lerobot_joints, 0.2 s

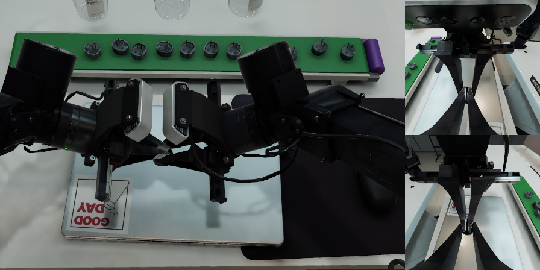R joints 28 100 66 -18 -46 -46, 307 7 116, 0 84 -55, 100 -1 0, 23. L joints -25 98 61 -16 53 48, 306 17 124, 0 -88 -48, -100 0 0, 7. Camera -2 -4 724, 48 -5 -87, -2 -100 5
{"right_j1.pos": 27.8, "right_j2.pos": 100.0, "right_j3.pos": 65.7, "right_j4.pos": -18.4, "right_j5.pos": -45.5, "right_j6.pos": -45.8, "right_grip.pos": 26, "left_j1.pos": -24.7, "left_j2.pos": 97.7, "left_j3.pos": 61.5, "left_j4.pos": -15.8, "left_j5.pos": 52.6, "left_j6.pos": 48.2, "left_grip.pos": 8}

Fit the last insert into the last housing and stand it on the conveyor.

{"right_j1.pos": 27.9, "right_j2.pos": 100.0, "right_j3.pos": 65.7, "right_j4.pos": -18.4, "right_j5.pos": -45.5, "right_j6.pos": -45.8, "right_grip.pos": 0, "left_j1.pos": -24.7, "left_j2.pos": 97.6, "left_j3.pos": 61.5, "left_j4.pos": -16.0, "left_j5.pos": 52.4, "left_j6.pos": 48.2, "left_grip.pos": 0}
